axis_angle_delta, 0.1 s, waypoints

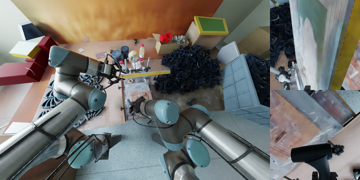R 266 44 223, 35 43 -84, -77 63 0, 18. L 421 100 340, 25 -67 -69, -82 23 -52, 36. Camera 106 29 741, 46 -1 -89, -1 -100 0

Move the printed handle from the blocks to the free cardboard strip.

right position: -3.5 4.6 4.3; rotation: 0.04 -0.04 -1.00 12.0; gripper: 0.0
left position: 0.0 0.0 0.0; rotation: -0.90 -0.09 0.43 0.4; gripper: 3.6
